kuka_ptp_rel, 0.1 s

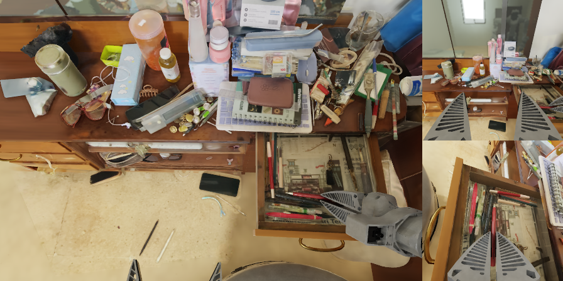R joints -55 -5 -9 -108 -66 -5 72, 503 -61 30, 42 38 -82, 89 -1 45, 8. L joints 128 -4 -8 -164 -6 17 -5, 338 266 269, 93 2 -37, 2 -100 1, 119. Camera 370 192 717, 38 7 -92, 5 -100 -5

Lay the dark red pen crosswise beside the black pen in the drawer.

R: PTP_REL {A1 -0.49, A2 0.01, A3 0.90, A4 0.58, A5 1.42, A6 0.85, A7 -1.20}
R: GRIP(0.0)
